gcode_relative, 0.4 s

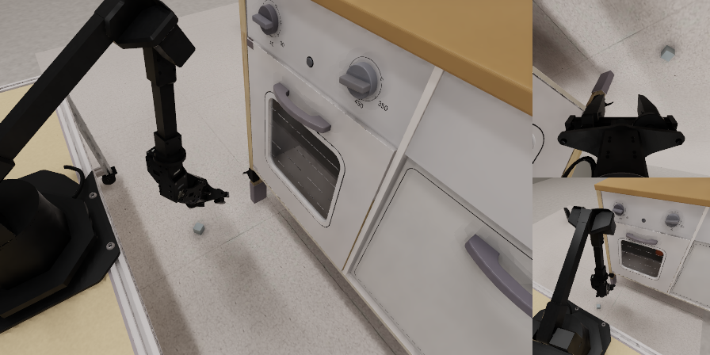R 270 92 190, 46 29 -84, -80 54 -25, 43. Camera 151 -314 742, 35 54 -76, 84 -54 0

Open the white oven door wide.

G91 G1 X22.7 Y-34.2 Z70.9 A-3.9 B-14.4 C5.9 S42.5
